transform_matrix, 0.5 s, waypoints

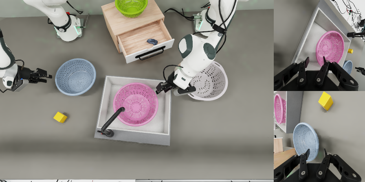R 427 -558 127, -13 52 -84, 21 -82 -54, 59. L 538 133 167, 17 -46 -87, 29 -82 49, 58. Camera 843 23 1026, -34 -3 -94, 1 100 -4
right matrix: 0.970 0.208 -0.129 0.427 0.245 -0.817 0.522 -0.558 0.003 -0.537 -0.843 0.127; gripper: 0.059
left matrix: 0.942 0.294 0.165 0.538 0.337 -0.823 -0.458 0.133 0.001 0.487 -0.873 0.167; gripper: 0.058

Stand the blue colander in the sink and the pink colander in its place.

right matrix: 0.970 0.206 -0.131 0.418 0.244 -0.818 0.520 -0.510 0.001 -0.536 -0.844 0.051
left matrix: 0.938 0.303 0.171 0.552 0.348 -0.818 -0.458 0.090 0.001 0.489 -0.872 0.087; gripper: 0.059
